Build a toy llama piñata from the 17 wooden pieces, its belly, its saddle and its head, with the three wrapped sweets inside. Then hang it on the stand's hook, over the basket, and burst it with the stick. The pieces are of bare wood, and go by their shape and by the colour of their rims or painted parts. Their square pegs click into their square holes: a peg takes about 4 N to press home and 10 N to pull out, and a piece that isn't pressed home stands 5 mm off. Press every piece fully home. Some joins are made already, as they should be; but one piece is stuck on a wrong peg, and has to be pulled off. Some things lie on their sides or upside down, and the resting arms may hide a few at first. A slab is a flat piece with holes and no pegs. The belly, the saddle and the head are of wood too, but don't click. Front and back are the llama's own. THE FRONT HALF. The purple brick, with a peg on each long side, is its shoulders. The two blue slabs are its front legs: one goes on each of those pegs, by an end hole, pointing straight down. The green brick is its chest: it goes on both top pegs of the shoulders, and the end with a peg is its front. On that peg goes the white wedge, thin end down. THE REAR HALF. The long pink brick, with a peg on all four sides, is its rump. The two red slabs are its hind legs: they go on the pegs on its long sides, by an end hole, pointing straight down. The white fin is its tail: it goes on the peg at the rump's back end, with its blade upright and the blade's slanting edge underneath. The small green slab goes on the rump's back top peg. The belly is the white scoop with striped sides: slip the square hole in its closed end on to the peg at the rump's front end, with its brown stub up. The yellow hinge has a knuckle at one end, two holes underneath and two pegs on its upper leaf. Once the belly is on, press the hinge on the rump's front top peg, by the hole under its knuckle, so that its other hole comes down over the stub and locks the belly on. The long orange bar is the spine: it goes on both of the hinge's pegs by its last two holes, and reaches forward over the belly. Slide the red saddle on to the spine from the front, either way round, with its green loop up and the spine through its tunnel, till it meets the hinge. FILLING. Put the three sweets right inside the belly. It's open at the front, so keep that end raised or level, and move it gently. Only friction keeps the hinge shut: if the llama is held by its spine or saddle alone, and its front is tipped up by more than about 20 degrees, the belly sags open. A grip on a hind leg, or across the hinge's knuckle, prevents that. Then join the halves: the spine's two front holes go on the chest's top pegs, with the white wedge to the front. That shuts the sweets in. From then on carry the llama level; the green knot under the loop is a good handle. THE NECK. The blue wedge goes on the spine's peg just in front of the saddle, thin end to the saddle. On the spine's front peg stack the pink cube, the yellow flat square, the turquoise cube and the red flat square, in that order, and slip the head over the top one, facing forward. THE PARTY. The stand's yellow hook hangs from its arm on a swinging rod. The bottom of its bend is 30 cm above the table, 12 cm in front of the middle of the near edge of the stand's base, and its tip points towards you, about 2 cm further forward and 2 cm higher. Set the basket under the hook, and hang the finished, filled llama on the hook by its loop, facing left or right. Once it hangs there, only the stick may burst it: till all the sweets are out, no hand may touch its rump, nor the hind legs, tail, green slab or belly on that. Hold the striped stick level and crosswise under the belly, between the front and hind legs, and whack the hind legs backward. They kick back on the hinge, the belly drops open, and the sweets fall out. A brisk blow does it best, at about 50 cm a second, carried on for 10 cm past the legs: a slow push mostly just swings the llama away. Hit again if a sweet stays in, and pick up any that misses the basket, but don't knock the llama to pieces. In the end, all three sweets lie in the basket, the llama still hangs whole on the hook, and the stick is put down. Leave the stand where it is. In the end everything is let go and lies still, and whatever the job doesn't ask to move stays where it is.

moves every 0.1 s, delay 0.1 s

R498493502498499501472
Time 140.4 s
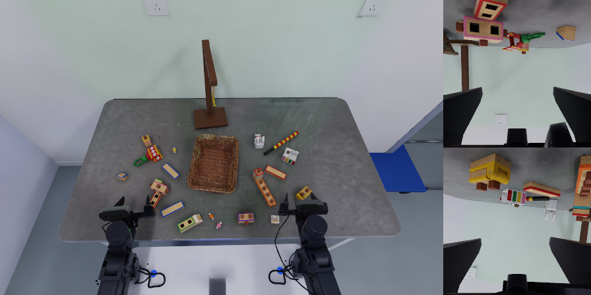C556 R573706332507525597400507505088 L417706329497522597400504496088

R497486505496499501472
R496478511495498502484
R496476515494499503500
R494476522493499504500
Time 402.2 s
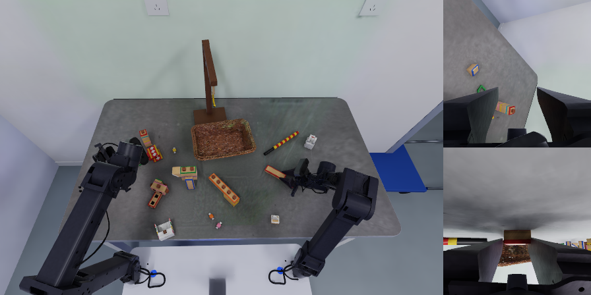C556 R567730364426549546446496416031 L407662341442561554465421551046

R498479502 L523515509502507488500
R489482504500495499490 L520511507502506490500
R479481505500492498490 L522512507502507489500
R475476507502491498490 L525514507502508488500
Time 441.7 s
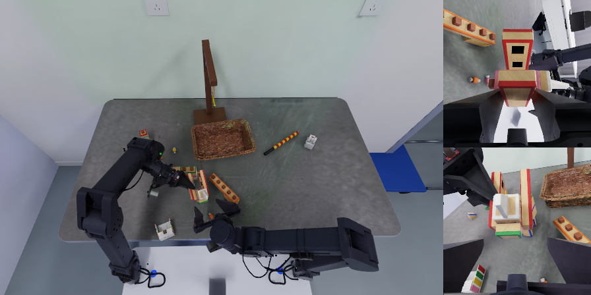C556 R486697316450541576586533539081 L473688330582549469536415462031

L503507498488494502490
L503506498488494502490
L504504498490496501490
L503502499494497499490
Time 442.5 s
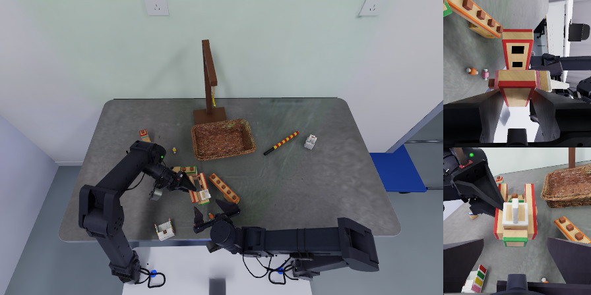C556 R486696316449541576586534539081 L474692330582547467543412479031

L502499500
L502499500
L502498500
L502499500
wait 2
R495503505501501501500
R491507511502502501500
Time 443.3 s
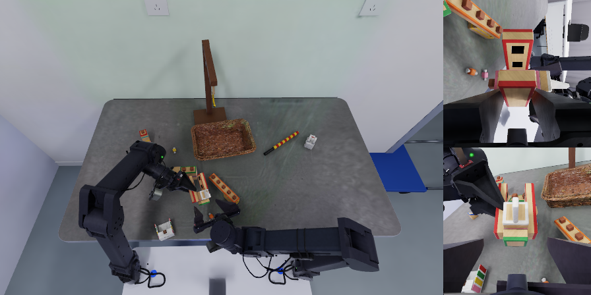C556 R486697316449540576586534539081 L474692330582547467542412479031

R490507514
R492503513
R493499510
R494500508
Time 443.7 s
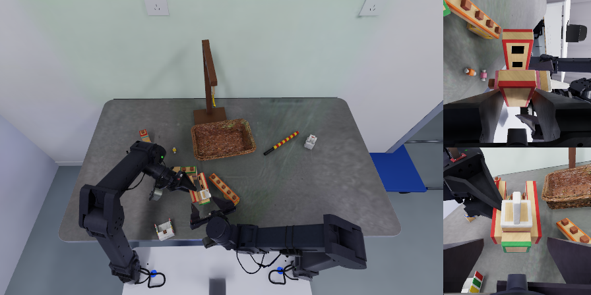C556 R483700320450539577586533538081 L474692330583546467541411480031

R495502507
R496502507
R496501507
R496500506
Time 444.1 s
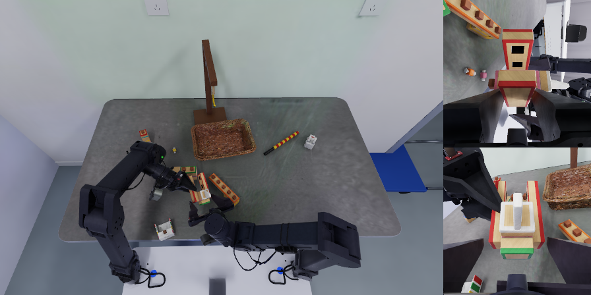C556 R481701323450539577586533538081 L474692330583546467541411480031

R496500505
R497501505
R498500503500500501460
R499499502500500501460
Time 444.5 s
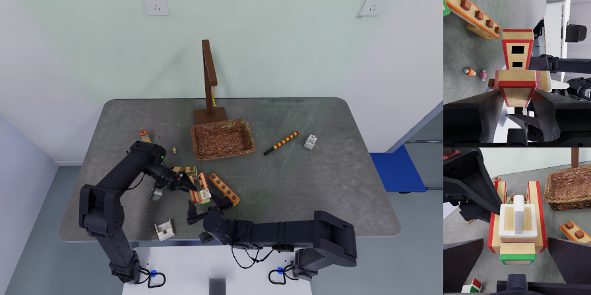C556 R480701324450539577586533539075 L474692330583546467541411480031

R499499501500500500460
R499499501500500500460
R499499501500500500460
R499499501500500500460
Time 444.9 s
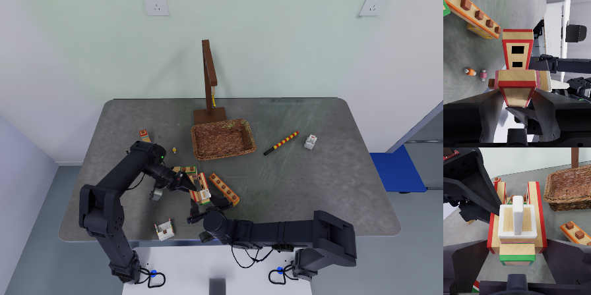C556 R480701324450539577586534538063 L474692330583546467541411480031

hold
hold
hold
hold
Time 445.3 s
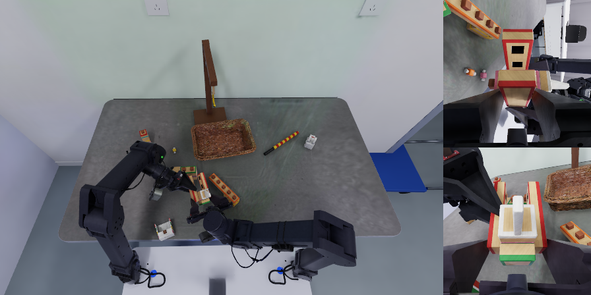C556 R480701325450539577586534538063 L474692330583546468541411480031

L500500500500500500516
L500500500500500500516
L500500500500500501513
L498502500
L498502500
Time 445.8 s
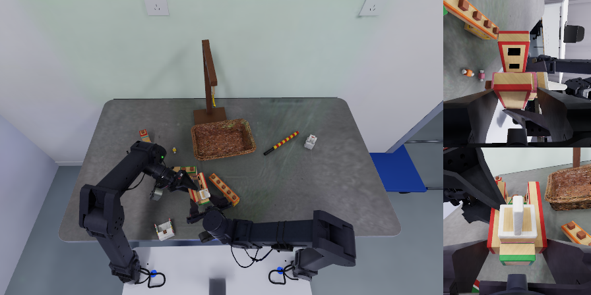C556 R480701324450540577586534539063 L475691330583545467540411481045

L498502500
L498502500
L491498504
L484494507
L479494501503503503500
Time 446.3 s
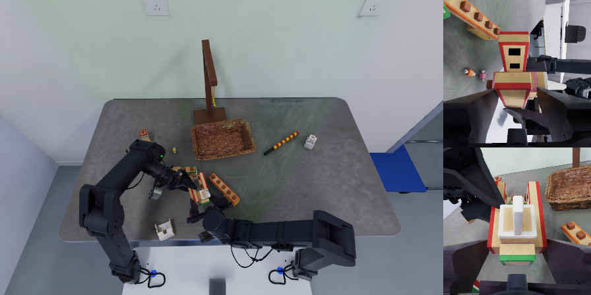C556 R480701325450540577586533539063 L473690331583546468541411480045

L478497494506507505500
L482502487510511507500
L485506482512513508500
L484514481511515509530
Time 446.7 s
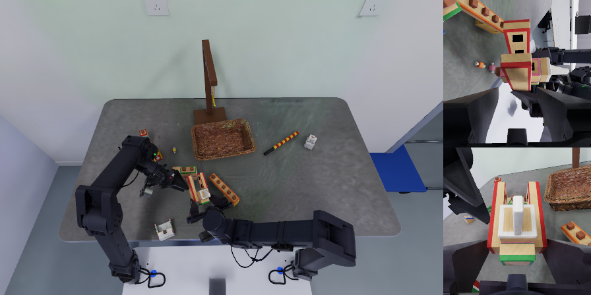C556 R480701325450539577586533539063 L467689329578553466544416469045

L482522482510516510530
L479529484507516510517
L477531487506516510500
L482524492504512507500
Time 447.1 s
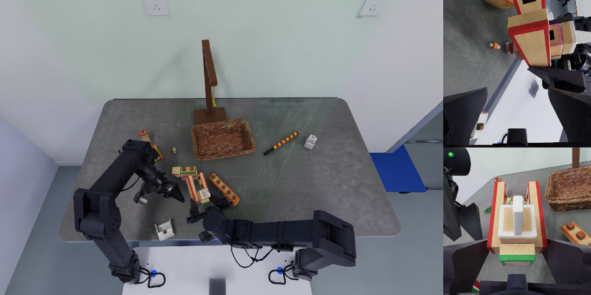C556 R480701325450539577586534539063 L461697322564565458546425453074

L482525492503512506500
L479528489501513507500
L479527490500513507500
L487515495512525492500
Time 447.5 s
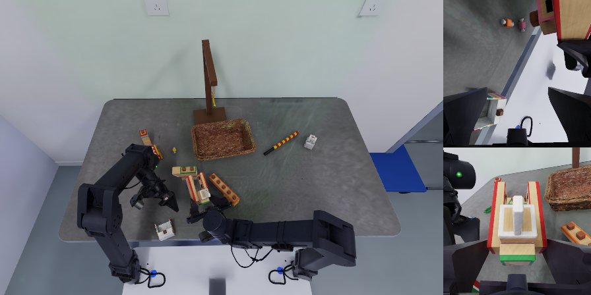C556 R480701325450539577586534539063 L455706318552570451544429445074

L494506498524537477500
L496502499530545469500
L497501499531547468500
L497501500531548468500
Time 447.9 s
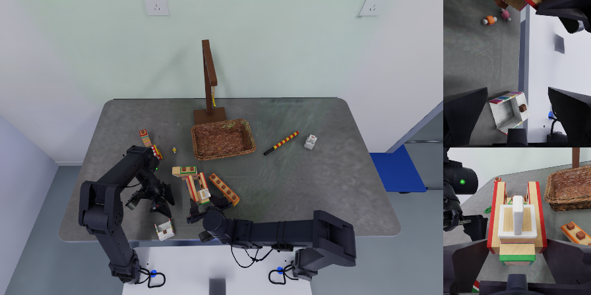C556 R480701325450539577586534539063 L452709317549571449496443418074

L497501500531548467500
L498501500532549467500
L498501499532549467500
L492508496520535480500
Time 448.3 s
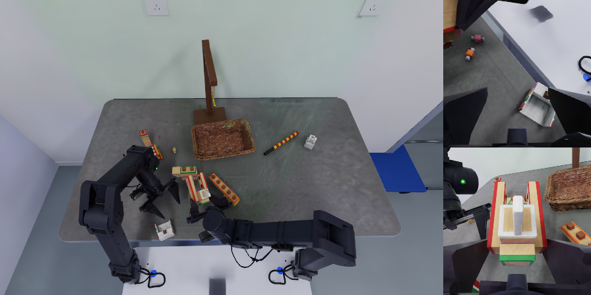C556 R480701325450539577586534539063 L451710317549570449434491425074

L487515493508522493500
L481521490501516502500
L480522489500514504500
L482518491500511503500
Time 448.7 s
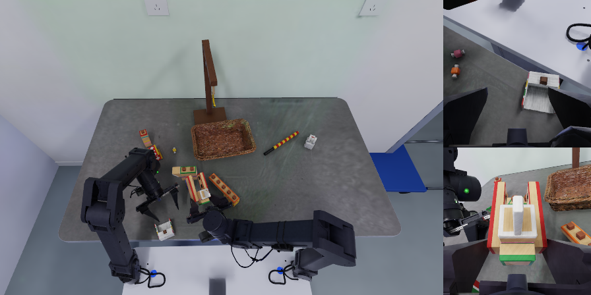C556 R480701325450539577586534539063 L447715314542570442416505446074

L487516492500508502500
L491514493500507501500
L493513493501506501500
L494511494501506501500
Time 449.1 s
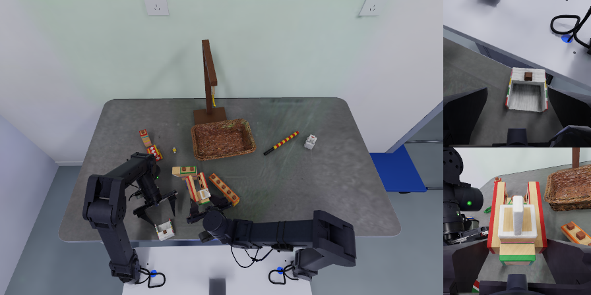C556 R480701325450539577586534539063 L443720311535570438412502453074

L495509495501505501500
L496508496501504501500
L496508496500504501500
L495508496500504501500
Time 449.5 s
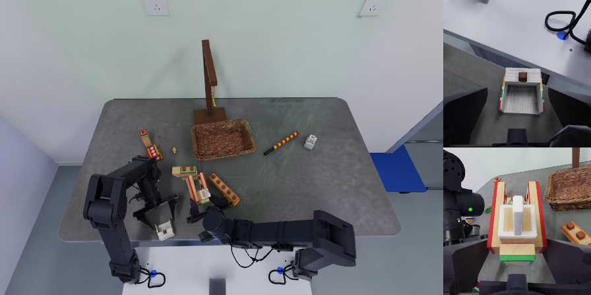C556 R480701325450539577586534539063 L442723308532570437410501456074

L495507496500504500500
L496505498501503500500
L497503500
L497502500
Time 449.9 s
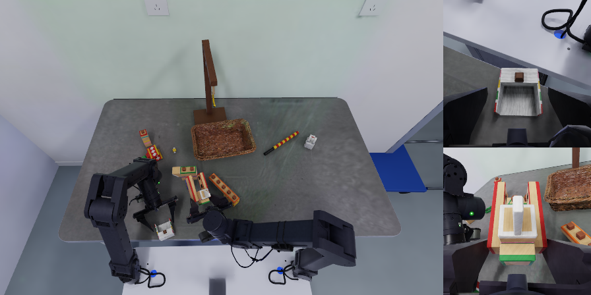C556 R480701325450539577586534539063 L442725307531570435409501458074

L497502500
L497501500
L497501500
L497501500
L497501500
L497501500
L498501500
hold
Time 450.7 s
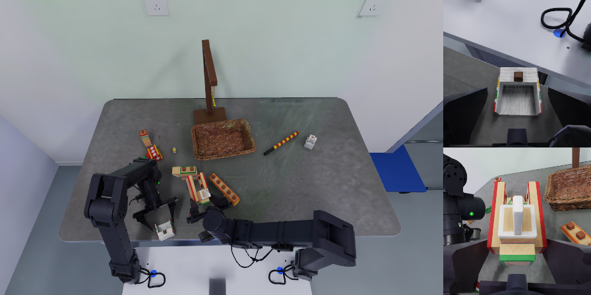C556 R480701325450539577586534539063 L441725307530570435409501459074

hold
hold
L501506495
L502510490
L502508493
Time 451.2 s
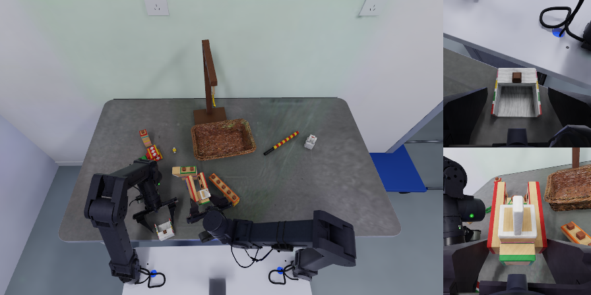C556 R480701325450539577586534539063 L441726306529570435409501460074

L503507496
L504507495
L504506495
L504505496
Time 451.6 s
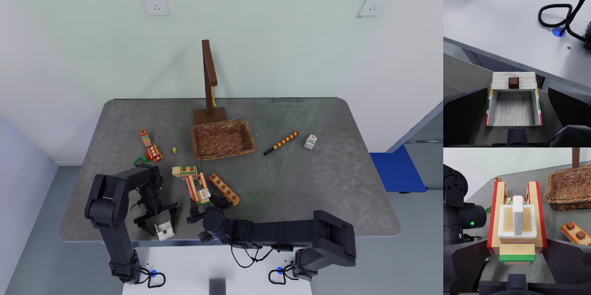C556 R480701325450539577586534539063 L442729303528571435408500461074

L504505496
L504505496
L504504497
L504503498
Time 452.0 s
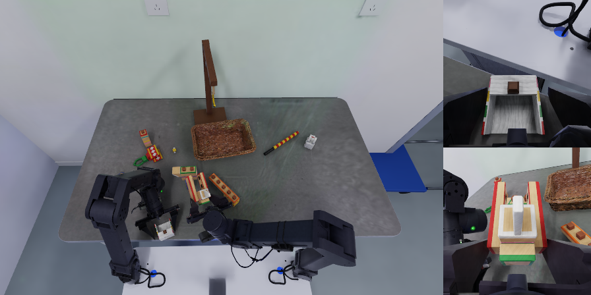C556 R480701325450539577586534539063 L443731301528571435408500461074

L503501499500499499460
L502500500500499499460
L502500500500499500460
L501500500500499500460
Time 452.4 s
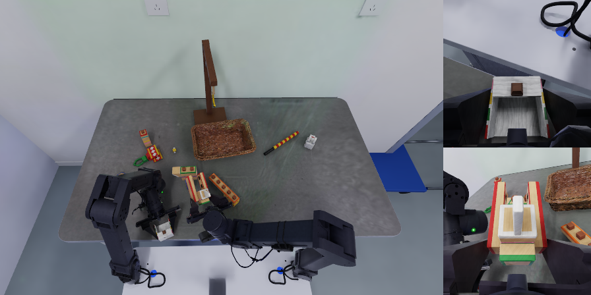C556 R480701325450539577586534539063 L443732301528571435408501460057

L501500500500499500460
L501500500500499500460
hold
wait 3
R505502504498500504490 L501487500
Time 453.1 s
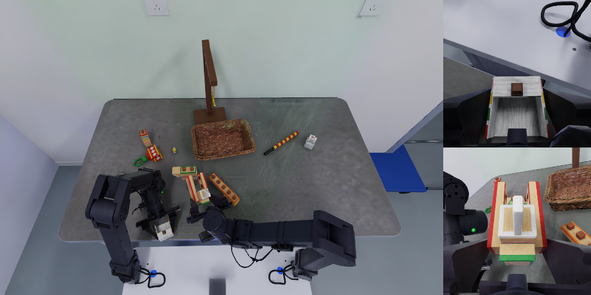C556 R480701325450539577586534539063 L443732301529571435408501460057

R509503509497501507490 L500475500
R513503513495502511490 L493467492503499501490
R514501513494501513490 L486467484506498502490
R509500509495500510490 L488477486505499503490
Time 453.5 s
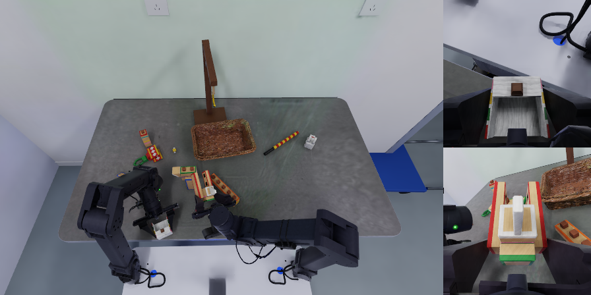C556 R484703328449538577584543535063 L442724300530574440409503459057

R511500509495500512490 L491489495508498505490
R516501511494501515490 L493496502513497506490
R522500513494502518490 L499500515517495506490
R522498512494501519490 L505504526518494505490
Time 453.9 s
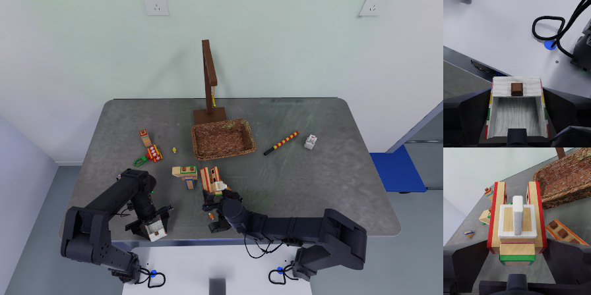C556 R491704333446536576577557528063 L439719298527583452410504456057

R511496506484507531490 L512505534519493504490
R500496501473513541490 L515503538519493503490
R495497498479509532490 L511501528513495502490
R497498498478510531490 L512498528513494500490
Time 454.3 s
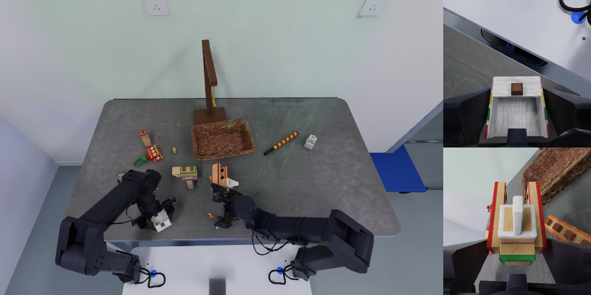C556 R495703336442532575553585505063 L444720308526593472413509451057

R497498498475512536490 L517496531514493499490
R497499498477511532490 L516495530514494499490
R497499499477511532490 L518493530513494498490
R498499499475512535490 L521491532514494497490
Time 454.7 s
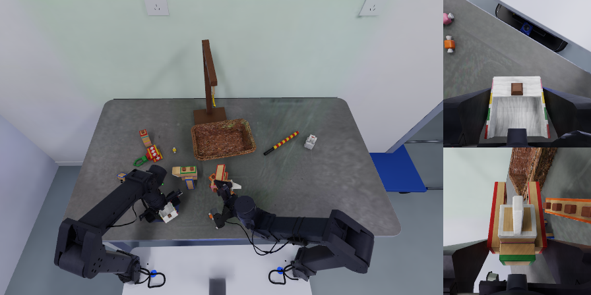C556 R495702336442531575516595473063 L449720316528595487417517447057

R498499499476511533490 L522490532514494496490
R501498500485507523490 L523488531513494495490
R504498501492502514490 L526485531513493494490
R505498501497500509490 L526485530513493493490
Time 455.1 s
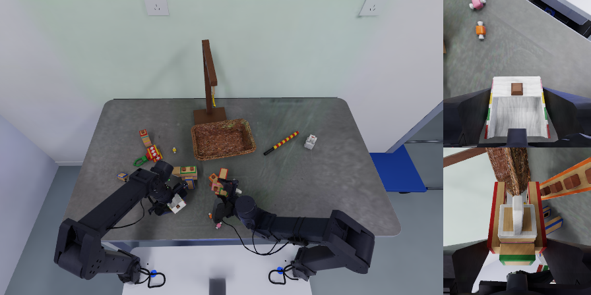C556 R495701336441530575481585451063 L457717325533594503422529444057

R508497502498500509490 L527483528512493492490
R511497502498500510490 L528480527512493492490
R512496502498499510490 L529479527512494491490
R513495501498499512490 L528478525512494490490
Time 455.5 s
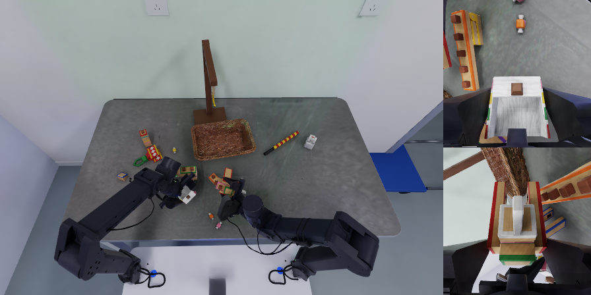C556 R500701337440527575472581449063 L467712333541590517430543443057

R515494500498499513490 L529475523511494490490
R515494500499499513490 L529473522511494489490
R509492500499498512490 L530472521510494488490
R504490500500498511490 L529472518509495488490
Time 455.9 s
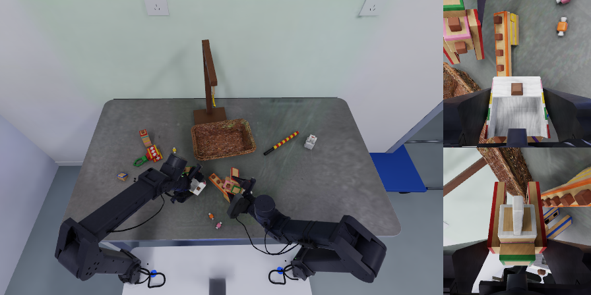C556 R507701338438521575461575447063 L477705339550582529439557444057

R501490500500498510490 L527472517509495489490
R500492500500499507490 L519479514507496492490
R499495499500499504490 L518485510506497494490
R498497498 L518489507505498495490
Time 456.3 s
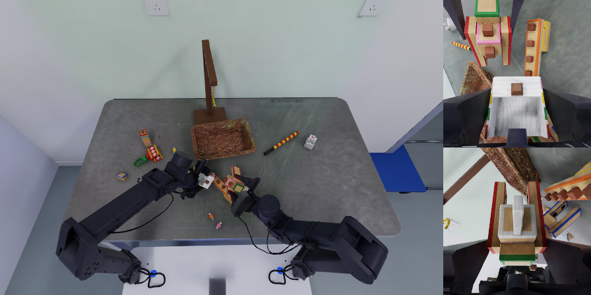C556 R509698339436515575454571447063 L486698342557574537449567446057

R498498499 L518490506505498495490
R498498499 L516490507504498496490
R498498499 L513491507504498496490
R498498499 L511491507504498497490
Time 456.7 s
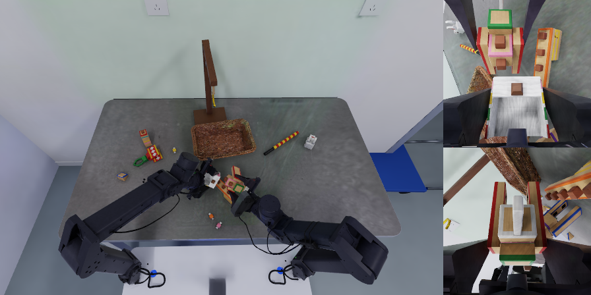C556 R509698339436515575453570447063 L491697342559571538452569446057

R498498499 L510491507504499497490
R498498499 L510492506504499497490
R498498499 L511491506504499497490
R498498499 L509492506504499497490
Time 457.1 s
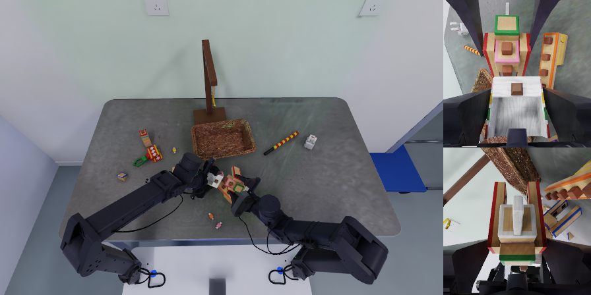C556 R509698339436515575453570447063 L494697342560569539454571446057

R499498499 L506493507504499498490
L504493507504499498490
L503494506503499499490
L502494506503499498490
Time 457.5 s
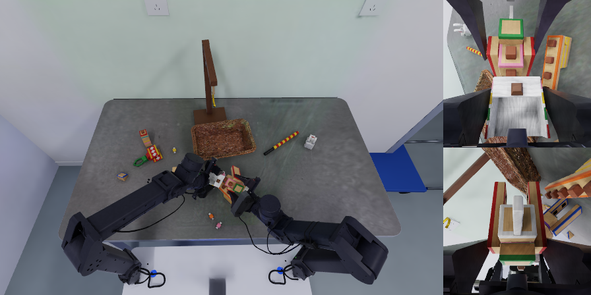C556 R508697339435514575453570447063 L496696342561568540455572447057

L502494506503499499490
L502494506503499499490
L502494506503499499490
L502494506503499499490
L502494506503499499490
L502494506503499499490
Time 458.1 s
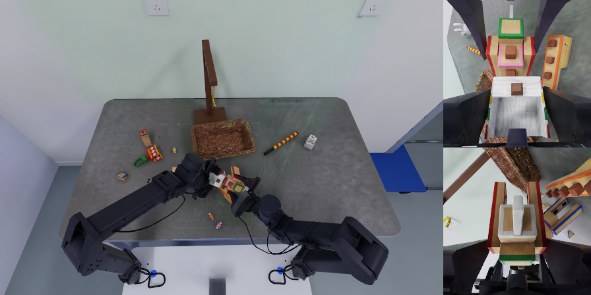C556 R508697338435514575453570446063 L496696343561568540455572447057

L502496504503500499490
L502497502
L501499501
hold
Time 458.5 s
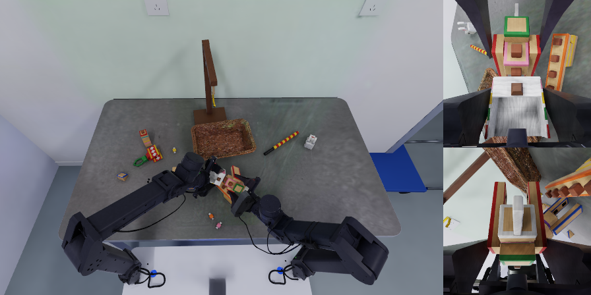C556 R508697338435514575453570446063 L496695344561567542456573448057

hold
L501501501
L502503502
L502503501
hold
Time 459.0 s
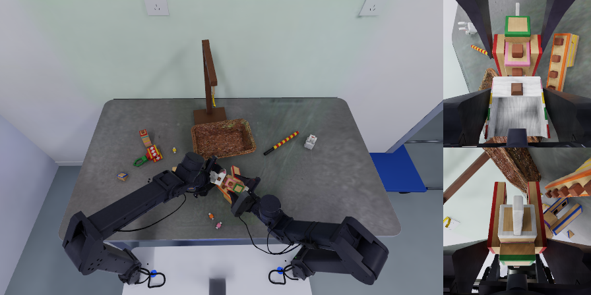C556 R508697338435514575453570446063 L497695344562567542456573448057

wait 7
L501500501
L502500500
L502500500
L503499500
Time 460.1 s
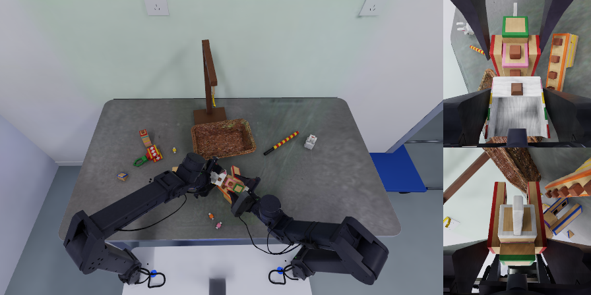C556 R508697338435514575453570446063 L497696344561567542455573449057

L503499500
L503499500
L503499500
L503499500
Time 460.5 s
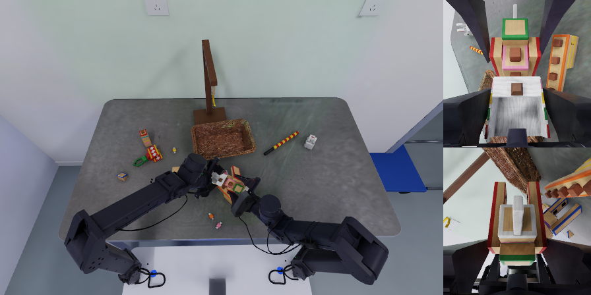C556 R508697338435514575453570446063 L498697344561567542455573449057

L503499499
L502499499
L502499500
L502499500
L501498500
hold
L502499499
L502499499
L501498500
L501498500
L502498499
L502499499
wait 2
L502499498
L504500497
L506501496
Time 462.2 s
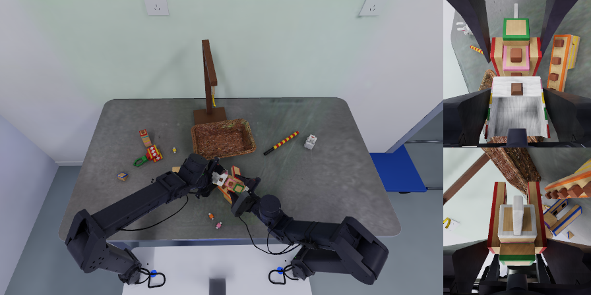C556 R509697339435514575453570446063 L498697344561567543455574449057

L508501496
L504501498
L502500499
hold
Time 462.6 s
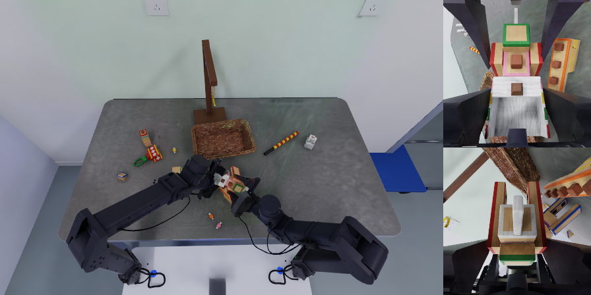C556 R508697338435514575453570446063 L500697343561567543455573449057

hold
L502499499
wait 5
L501499499499501499528
L501499499499501499528
L500500499500501499523
L498502501500500501505
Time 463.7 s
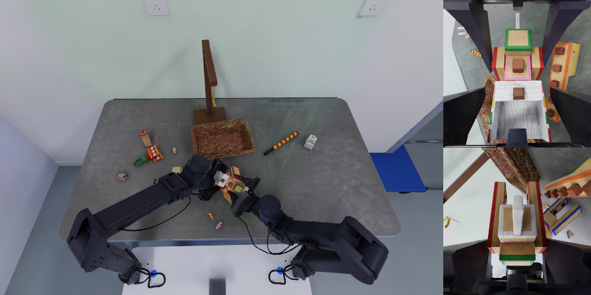C556 R508697338435514575453570446063 L501697342563566542456574449081

L498502501
L497502500
L497503500
L489494495
